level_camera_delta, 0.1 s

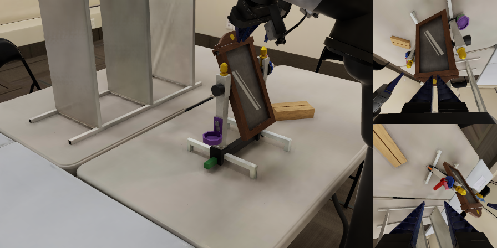R 249 337 1256, -29 90 -34, -17 -39 -90, 51. L 145 290 1065, -14 87 47, -89 10 -45, 12. Camera 640, 0 45 89, 100 0 0

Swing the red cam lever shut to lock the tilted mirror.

R500500500500500500501 L501492497500500500520
